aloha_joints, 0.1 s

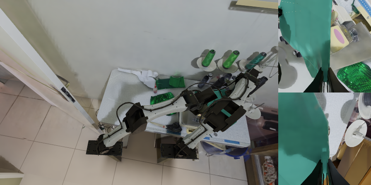R joints -43 111 101 -65 13 -54, 285 -540 253, 2 -33 -94, 16 -93 33, 8. L joints -69 132 130 -52 -5 69, 225 -322 283, 29 -53 -80, -59 56 -58, 8. Camera -124 22 1047, 48 1 -88, 4 -100 1
[-1.200, 2.297, 2.272, -0.902, -0.081, 1.213, 0.08, -0.758, 1.943, 1.755, -1.131, 0.229, -0.945, 0.09]

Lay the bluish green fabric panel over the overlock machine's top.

[-1.203, 2.328, 2.271, -0.897, -0.067, 1.199, 0.00, -0.752, 1.945, 1.770, -1.151, 0.230, -0.948, 0.00]
